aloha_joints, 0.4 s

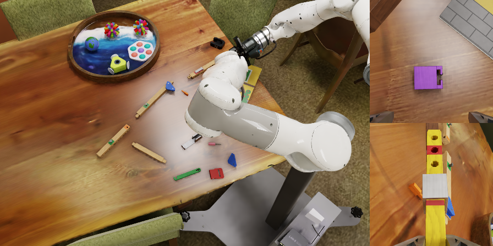R joints -2 -49 -55 -63 3 -54 -31, 520 -95 102, 29 90 -31, 52 13 85, 12. L joints -30 -56 45 -113 -141 32 28, 399 63 109, 20 -20 -96, -54 -84 6, 47. Camera -33 693 1204, 36 -36 -86, -71 -70 0
[-0.515, -0.976, 0.786, -1.970, -2.469, 0.554, 0.489, 0.58, -0.041, -0.864, -0.964, -1.095, 0.051, -0.936, -0.541, 0.15]

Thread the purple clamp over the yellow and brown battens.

[-0.508, -0.993, 0.788, -1.981, -2.492, 0.523, 0.527, 0.58, -0.041, -0.864, -0.964, -1.095, 0.051, -0.936, -0.541, 0.00]
